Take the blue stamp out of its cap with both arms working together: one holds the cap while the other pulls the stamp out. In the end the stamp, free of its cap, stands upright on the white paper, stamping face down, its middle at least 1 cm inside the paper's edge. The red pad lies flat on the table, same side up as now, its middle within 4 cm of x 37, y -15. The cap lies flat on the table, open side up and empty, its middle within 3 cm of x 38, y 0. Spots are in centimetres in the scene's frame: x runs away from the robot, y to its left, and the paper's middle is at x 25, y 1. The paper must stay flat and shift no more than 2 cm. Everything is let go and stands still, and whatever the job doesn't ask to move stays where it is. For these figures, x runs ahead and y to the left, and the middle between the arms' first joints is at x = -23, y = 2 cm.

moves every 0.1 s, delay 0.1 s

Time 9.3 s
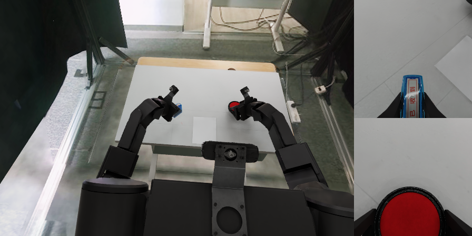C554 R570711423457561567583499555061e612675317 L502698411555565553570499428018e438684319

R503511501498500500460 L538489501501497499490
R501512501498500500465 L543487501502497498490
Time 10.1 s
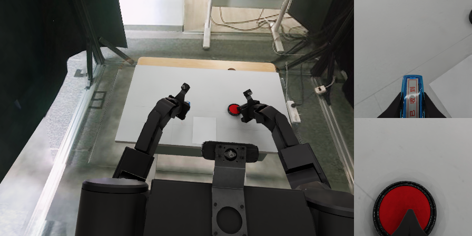C554 R573714423456560567583500555000e613675317 L511698413545567559579501439018e450687320

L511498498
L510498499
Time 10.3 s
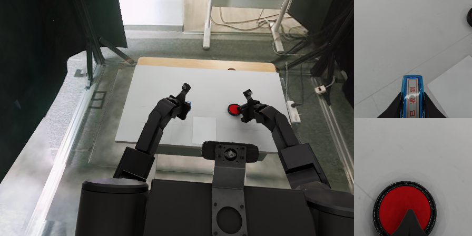C554 R573714423456560567583500555000e613675317 L512698413545567559579501438018e450687320

L508498499
L504499500
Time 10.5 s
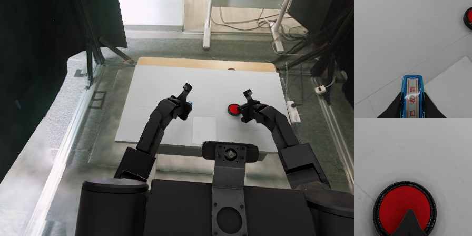C554 R573714423456560567583500555000e613675317 L513698412546567558578500438018e451688320

hold
hold
